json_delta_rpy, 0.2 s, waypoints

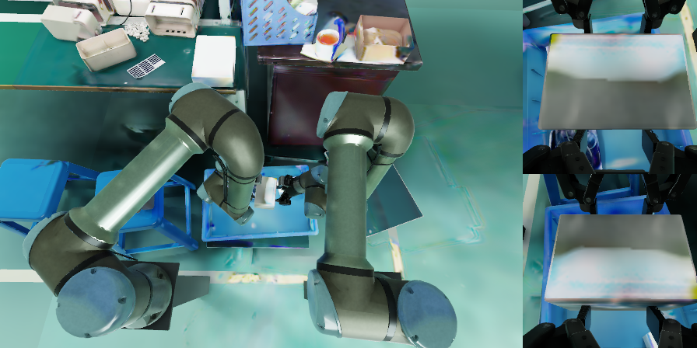R 420 -77 391, 3 47 -88, 100 -6 -1, 61. L 430 38 394, -2 -34 -94, -100 7 0, 60. Camera 53 14 1522, 38 -1 -92, 4 -100 2

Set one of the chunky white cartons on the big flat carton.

{"right": {"position": {"x": 5.7, "y": 10.9, "z": 16.9}, "rotation": {"roll": 0.4, "pitch": -0.5, "yaw": 0.4}, "grip": 0.69}, "left": {"position": {"x": 6.1, "y": 0.2, "z": 18.6}, "rotation": {"roll": -0.8, "pitch": -0.1, "yaw": 0.1}, "grip": 0.68}}
